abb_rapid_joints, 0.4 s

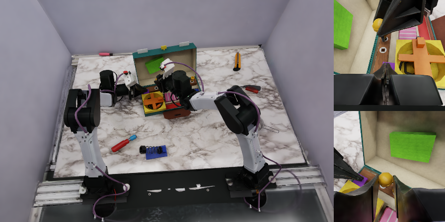R joints 37 125 75 39 -2 -1, 483 62 100, 76 62 -20, 63 -78 0, 27. L joints -2 124 65 35 71 28, 457 135 60, 25 -96 -15, -97 -25 -8, 0. Camera -127 40 890, 48 -1 -88, -5 -100 -2
T_ROB_R: MoveAbsJ [36.6,125.0,75.1,39.3,-2.2,-1.4], vmax, fine, tool0;
T_ROB_R: g_MoveTo 27.0;
T_ROB_L: MoveAbsJ [-2.1,124.4,64.7,34.9,70.8,28.2], vmax, fine, tool0;
T_ROB_L: g_MoveTo 0.0;

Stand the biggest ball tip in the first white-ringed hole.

T_ROB_R: MoveAbsJ [37.7,126.4,74.1,44.4,-0.8,-1.2], vmax, fine, tool0;
T_ROB_R: g_MoveTo 0.0;
T_ROB_L: MoveAbsJ [-2.1,125.2,64.8,31.4,69.8,27.9], vmax, fine, tool0;
